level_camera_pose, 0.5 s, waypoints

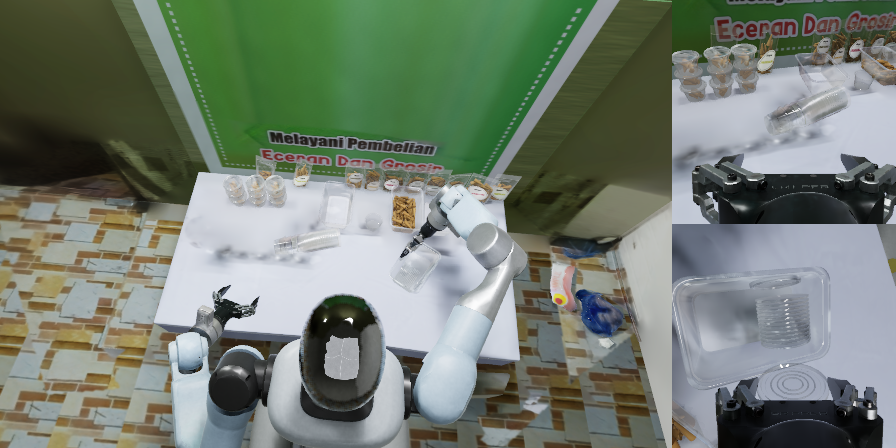R 287 1337 596, -40 90 -19, -59 -41 -69, 76. L -273 1249 414, 32 57 75, 93 -4 -36, 104. Camera 1477, 2 88 47, 100 -2 0
R572834399460590481441459431076 L432812353532557575593496464104

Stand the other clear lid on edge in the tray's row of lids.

R569847395461590479442458430069
